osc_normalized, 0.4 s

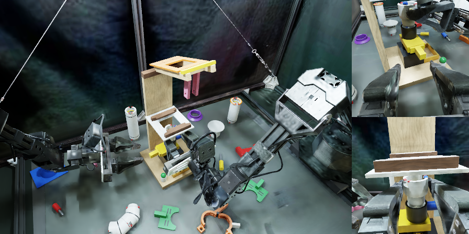R 216 -6 137, 95 14 26, 15 -99 -1, 35. L 228 94 79, -17 -98 -14, -99 17 0, 45. Camera -225 189 633, 67 -32 -67, -42 -91 1

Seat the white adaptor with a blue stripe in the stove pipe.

[0.000, 0.003, -0.024, -0.007, -0.010, 0.001, 1.00, 0.000, 0.000, 0.000, 0.000, 0.000, 0.000, -0.31]
